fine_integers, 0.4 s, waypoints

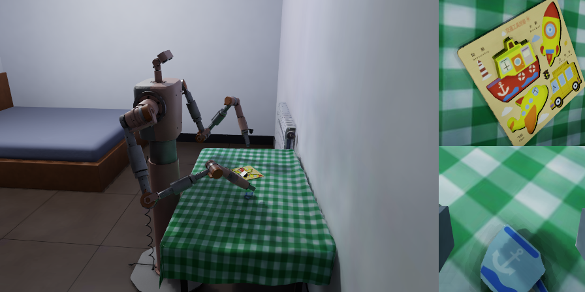R 512 -197 63, 65 48 -60, 59 -81 -1, 60. L 492 225 155, 30 -49 -82, -1 -86 51, 78. Camera 513 -1776 863, -10 93 -34, 99 10 0
51164,-19686,6346,-24528,-7969,-12309,5993,49188,22480,15539,25777,985,3918,7792

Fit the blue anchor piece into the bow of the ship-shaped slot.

51128,-19928,5844,-24533,-8014,-12191,5996,49198,22506,15518,25784,991,3918,7792
